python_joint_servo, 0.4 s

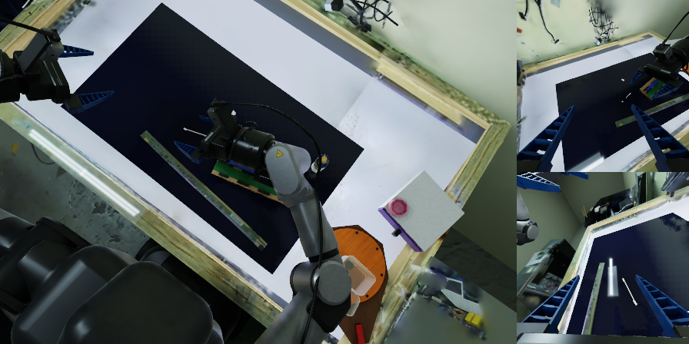R joints -83 -28 63 -67 46 -51 44, 384 210 119, -20 90 -39, 93 5 -35, 101. L joints 18 71 69 -116 -71 -81 -76, 339 404 261, 75 -33 -57, -41 -91 -1, 101. Camera 249 -66 927, 18 9 -98, 60 -80 4
right.servo_j([-1.452, -0.491, 1.092, -1.164, 0.800, -0.887, 0.766])
right.gripper.move(0.101)
left.servo_j([0.320, 1.242, 1.196, -2.016, -1.246, -1.412, -1.335])
left.gripper.move(0.101)

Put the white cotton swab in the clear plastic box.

right.servo_j([-1.679, -0.400, 1.382, -1.063, 0.755, -0.822, 0.693])
